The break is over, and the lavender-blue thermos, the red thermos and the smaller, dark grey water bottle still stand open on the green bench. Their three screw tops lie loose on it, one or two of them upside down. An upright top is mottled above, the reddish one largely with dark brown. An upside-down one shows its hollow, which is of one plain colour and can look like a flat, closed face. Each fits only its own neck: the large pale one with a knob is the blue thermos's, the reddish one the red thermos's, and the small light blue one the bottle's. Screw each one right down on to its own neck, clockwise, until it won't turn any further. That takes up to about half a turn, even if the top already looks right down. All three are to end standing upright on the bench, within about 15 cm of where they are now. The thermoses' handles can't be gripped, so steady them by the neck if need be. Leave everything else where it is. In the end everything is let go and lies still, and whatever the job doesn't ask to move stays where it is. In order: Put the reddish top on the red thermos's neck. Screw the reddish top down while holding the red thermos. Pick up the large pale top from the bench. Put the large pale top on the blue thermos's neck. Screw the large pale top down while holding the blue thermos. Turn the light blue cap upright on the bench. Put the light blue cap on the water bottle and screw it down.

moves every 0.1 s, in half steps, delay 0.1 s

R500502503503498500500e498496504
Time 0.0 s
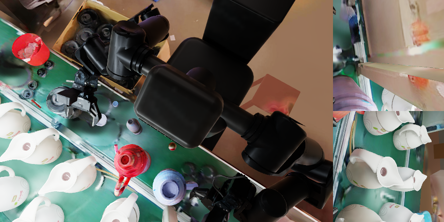C574 R413694289472559425406499534107e489664384 L532695209465583457426503567107e621668250

R500508510507494503500e489488513
R499516523513490505500e478472528
R499526537523484508500e466456542
R499532547531476510500e451444549
R503536552536468509500e437430552
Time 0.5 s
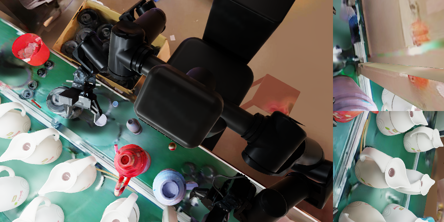C574 R412697294476567429404491525107e484658389 L532695209465583457426503567107e621668250

R505540555540462508500e423418550
R507544559545456508500e411408544
R512546558546448506500e398400533
R522548558547442504500e388396518
R531550557549436500500e380400500
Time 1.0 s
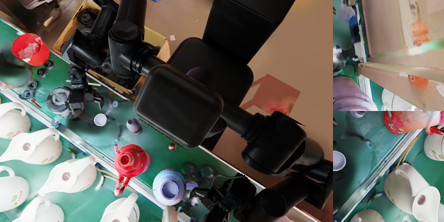C574 R414707307493587452403482481107e463637399 L532695209465583457426503567107e621668250

R538554554549432497500e373410480
R548556550546428492500e368422459
R560558550544424486500e370440441
R570560551542422483500e374462423
R581562548539422479500e383488411
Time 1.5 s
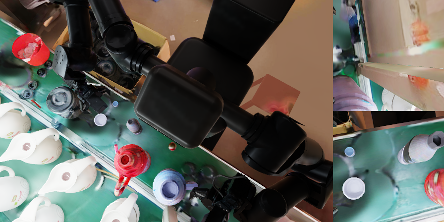C574 R424720319516599493436505424107e432619391 L532695209465583457426503567107e621668250

R594560549536422475500e395512403
R602556548529426472500e409534400
R608552548525430470500e429552403
R616546550524432468500e447570408
R620540548518438467500e465582417
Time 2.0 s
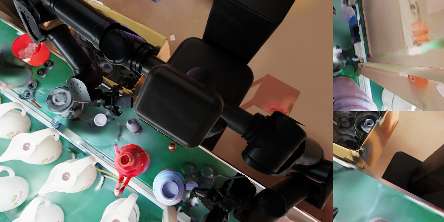C574 R447734330527590534500535406107e409624368 L532695209465583457426503567107e621668250

R619532543514444468500e481582425
R609524540511452470500e495582437
R604518536508458473500e506576449
R590512530504466478500e511568460
R576506524503474480500e514554471
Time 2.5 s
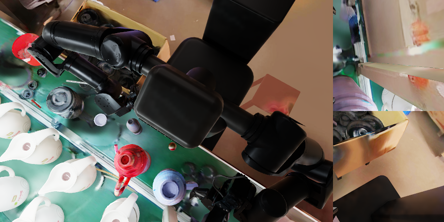C574 R473741340527579555549537421107e405643351 L532695209465583457426503567107e621668250

R554502518502480486500e512540479
R534502510500488490500e509524489
R515500504499496496500e505510497
hold
hold
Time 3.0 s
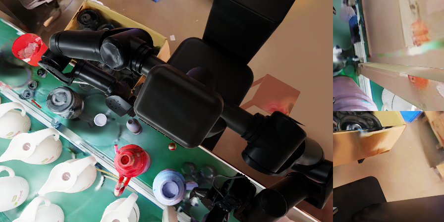C574 R483741343527576559561533428107e408651347 L532695209465583457426503567107e621668250

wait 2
R501508487497498500500e503510490
R504526450487490502500e508530470
R513544400475482506500e519556444
R531550353466478507500e535576421
R555544319457480506500e550584408
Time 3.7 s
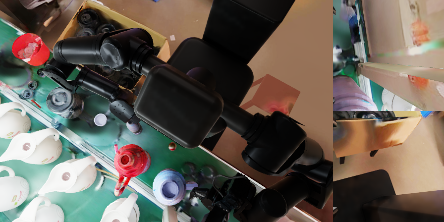C574 R484748329519584551567527430107e411658339 L532695209465583457426503567107e621668250

R576528299453484504500e564582403
R589506304457488501500e574574408
R589488324463494499500e575560420
R576478362470498499500e565544436
R550482415482500498500e544526462
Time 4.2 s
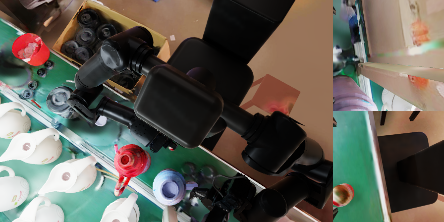C574 R502751282511598518574504432107e425675319 L532695209465583457426503567107e621668250

R524492468e520512483
R505500494
hold
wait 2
R504520499e508506497
R509564499e523514494
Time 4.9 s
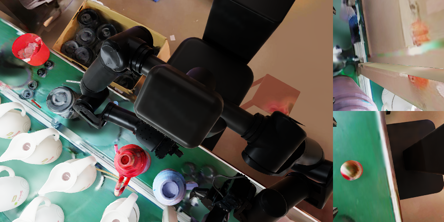C574 R506750274512598512573499432107e430678314 L532695209465583457426503567107e621668250

R511596502e533520491
R507582507e530516491
R505538507e517508496
R504508502
hold
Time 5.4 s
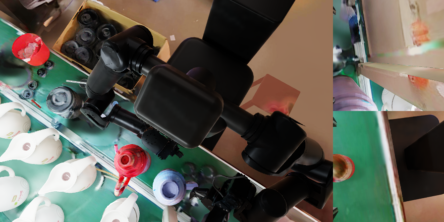C574 R508765274512598513573500432107e435681313 L532695209465583457426503567107e621668250

hold
hold
hold
R500500500500500500460
R500500500500500500460
R500500500500500500460
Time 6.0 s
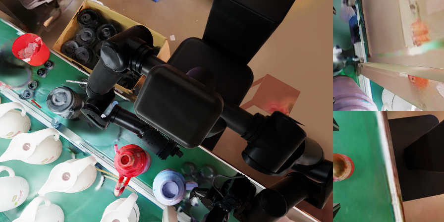C574 R508765274512598513574500432090e435681313 L532695209465583457426503567107e621668250

R500500500500500500460
R500500500500500500460
R500500500500500500460
R500500500500500500460
R500500500500500500460
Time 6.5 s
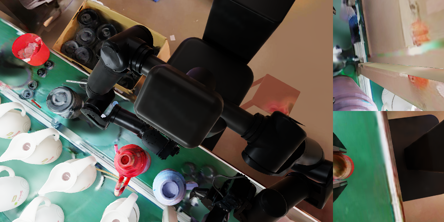C574 R508765274512598513574500432044e435681313 L532695209465583457426503567107e621668250

R500500500500500500460
R500470500
R500440500
R498456497
R495486493
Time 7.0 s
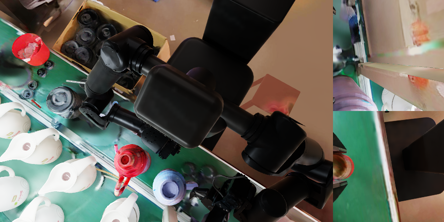C574 R509758275512598513574500433044e434680314 L532695209465583457426503567107e621668250

R493500497
R495500496
R495500496
R495500496
R495500496
R495500496
R496500498
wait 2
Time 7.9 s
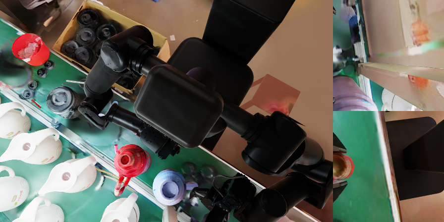C574 R509758275512598513574499432044e433680314 L532695209465583457426503567107e621668249

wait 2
L488490501500502503500e499498488
L462464505500510510500e494492457
L433436516499520516500e489482422
L421416524497524517500e484466398
L430412533498526514500e483448390
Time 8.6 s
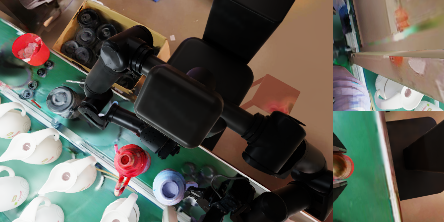C574 R508758274512598513574500432044e433680314 L522686211454580461432497573107e619664239

L448420534499524508500e487432399
L469436532500518503500e491428418
L486454525500512500500e496436442
L493474515499506498500e498458467
L497490507e498482487
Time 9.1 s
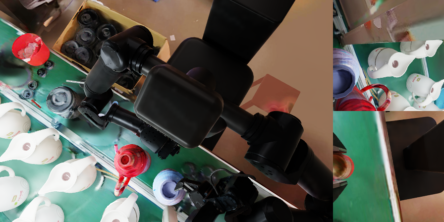C574 R508758274512598513574500432044e433680314 L513669219445578469444493582107e617650219

L501500504
hold
hold
hold
hold
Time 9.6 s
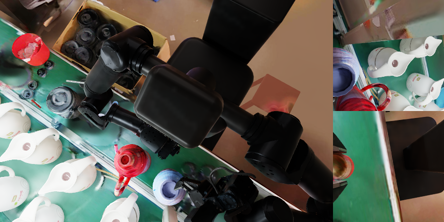C574 R508758274512598513574500432044e433680314 L513669219445578469444493583107e617648217

L496502501e500500500
L488504501500502503500e496502498
L476508505500504507500e493506497
L465510505503504510500e488508494
L455514510504506512500e482510488
L448516513502508513500e478510486
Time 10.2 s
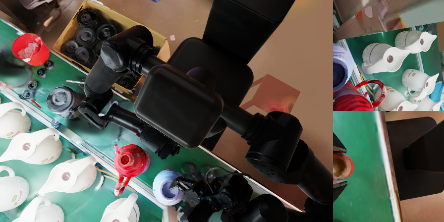C574 R508758274512598513574500432044e433680314 L507670219440574470447491584107e615649216

L441516517500510514500e476510483
L436516521499514516500e473508482
L435516526498516518500e473508482
L435514534497520520500e473506482
L438516544496522518500e472506481
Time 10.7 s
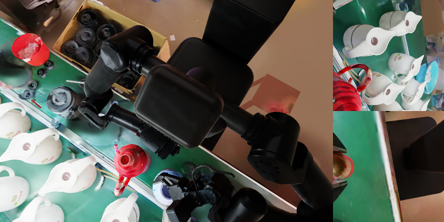C574 R508758274512598513574500432044e433680314 L491673223425562476459485590107e609651212

L441516549493524517500e468504479
L448516554492528516500e471502479
L456516558492530516500e472498481
L464516563490530514500e474496481
L475518565491530511500e476496483
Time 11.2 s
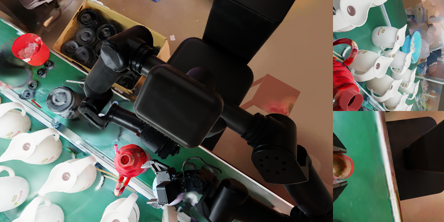C574 R508758274512598513574500432044e433680314 L477675236412546491484489598107e602652208

L482518564490532510500e480494485
L488518560489528508500e481494487
L495516552492524506500e485494489
L501516546493522505500e489494491
L502514533495516503500e493494493
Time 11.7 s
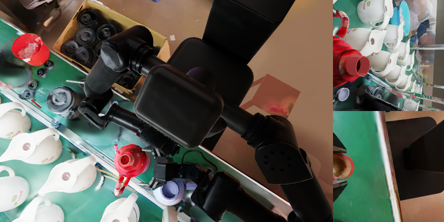C574 R508758274512598513574500432044e433680314 L473679251408537511511499599107e598651204

L503510522498510501500e494496495
L501506509e498498497
L500504503
hold
hold
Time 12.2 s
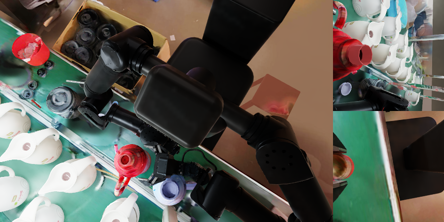C574 R508758274512598513574500432044e433680314 L473680254408537514515500599107e597650203

hold
hold
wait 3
L486508500e484510499
L451526500e449534497
L426540506e420548498
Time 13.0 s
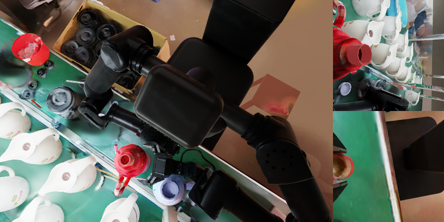C574 R508758274512598513574500432044e433680314 L470681254408536514515500599107e594652203

L437532508e432540501
L470516506e468518503
L494506502
hold
hold
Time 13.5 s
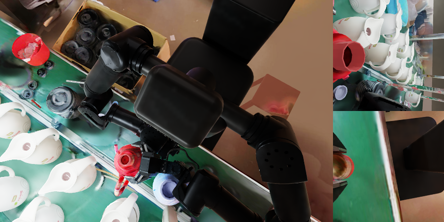C574 R508758274512598513574500432044e433680314 L460686255408536515516500599107e584658203

hold
L502502499500500500460
L500500500500500500460
L500500500500500500460
L500500500500500500460
L500500500500500500460
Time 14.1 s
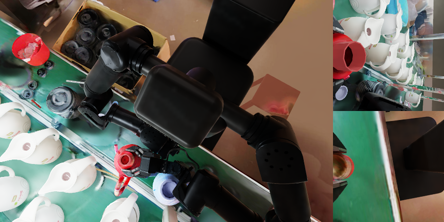C574 R508758274512598513574500432044e433680314 L461686255408536514515500599063e584658203

L500500500500500500460
L500500500500500500460
L500500500500500500460
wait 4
R493502522504498499490e492496506
R480504578518496497490e471486525
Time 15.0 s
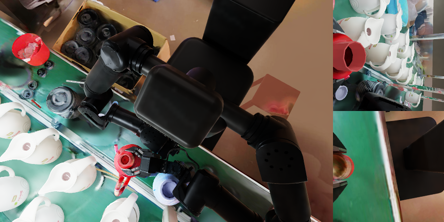C574 R508758275512598513574500432044e432679315 L461686255408536514515500599060e584658203

R464502650534494493490e448472551
R453488707546496489490e430456574
R451460736554500486490e425440588
R460432734556504482490e430430591
R477414705553510482490e443428585
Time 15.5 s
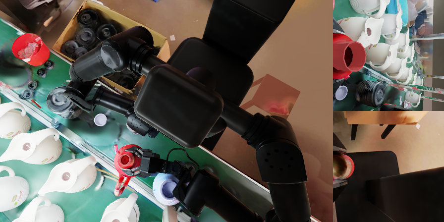C574 R500752320522585548576516437044e419670329 L461686255408536514515500599060e584658203

R491416656544512486490e460440568
R497442593526508491490e478460542
R498476536509502496490e491482519
R500494507
hold
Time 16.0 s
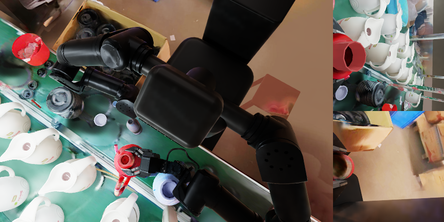C574 R498738348533567566574526438044e411658343 L461686255408536514515500599060e584658203

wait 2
R490502517506502501490e497494510
R458506562518504504490e492476533
R420508618534506510490e487452561
R395492670548510512490e488430580
R386466699556516514490e492412589
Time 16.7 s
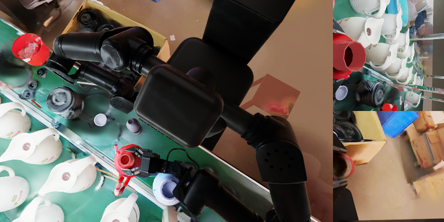C574 R487738363533557576571538441044e410652350 L461686255408536514515500599060e584658203

R391438705556520514490e498402587
R409420687550522511490e503404574
R436418651540520508490e508418556
R464442594525512507490e506448533
R487474541511504505490e504478512
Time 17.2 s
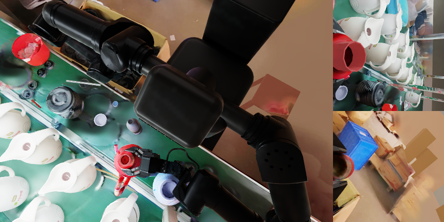C574 R464721408543525587557567453044e410632367 L461686255408536514515500599060e584658203

R500494510
hold
hold
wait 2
R494508485497502500490e498502497
R481526442489502498490e495508489
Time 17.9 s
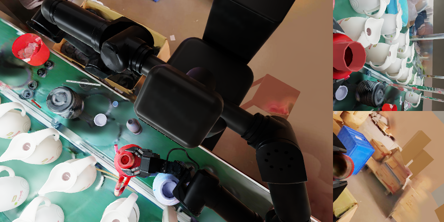C574 R464721408543524587557568453044e410630368 L461686255408536514515500599060e584658203

R462546380475500496490e489516478
R442558318459498495490e483520466
R422552266448496495490e479520453
R406528226439492494490e474514442
R397494200430486495490e471508432
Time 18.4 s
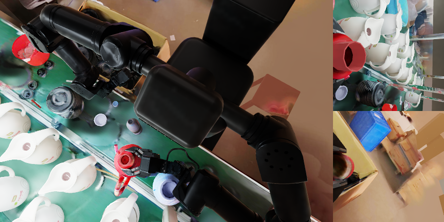C574 R453730369545545577561547436044e406633361 L461686255408536514515500599060e584658203

R395450190424480497490e470494426
R436456310453486499490e481492452
R439430318452482502490e482484451
R434378282438470500490e479472439
R427334248423464506490e476456429
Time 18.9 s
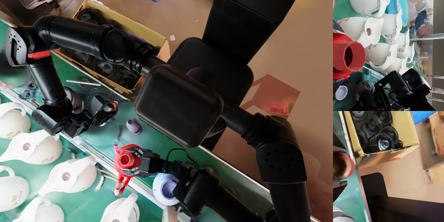C574 R434716310538576552573509433044e401631346 L461686255408536514515500599060e584658203

R441320289428464509490e482448437
R458322334435464512490e487446448
R474340376446468511490e493450459
R487374416461476511490e496460471
R492424451476486507490e498474484
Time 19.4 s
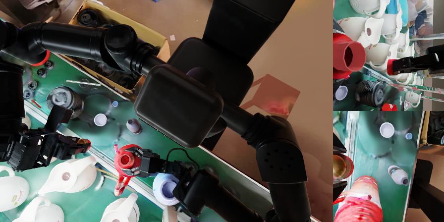C574 R423675267523596513590484460044e397621332 L461686255408536514515500599060e584658203

R496468481491494504490e498490494
R499492496
hold
hold
hold
